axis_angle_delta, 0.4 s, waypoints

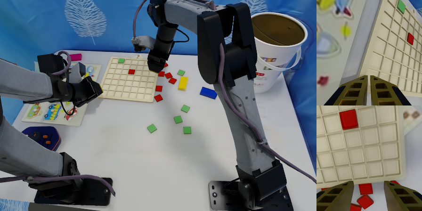R 441 27 39, 3 27 -96, 97 -24 -3, 42. L 328 232 20, 58 -33 -74, 20 -83 52, 2. Camera -79 -21 555, 55 5 -84, 4 -100 -4

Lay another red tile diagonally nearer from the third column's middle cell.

right position: -1.0 -2.1 -0.3; rotation: -0.48 -0.06 0.88 7.0; gripper: 4.2
left position: -0.2 0.1 -0.4; rotation: 0.30 0.93 0.20 1.0; gripper: 0.2
